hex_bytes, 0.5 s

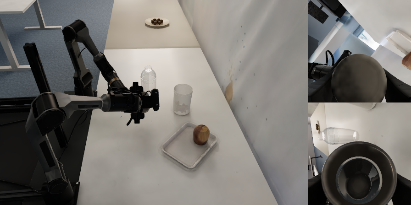R -60 640 782, 6 63 77, 5 77 -63, 82. L -107 667 807, 50 16 -85, 61 63 48, 69. Camera 851, 0 63 77, 100 -1 0

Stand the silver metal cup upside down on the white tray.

7F28028097F87F680B00A7D97DD7FE8267EA81AB73
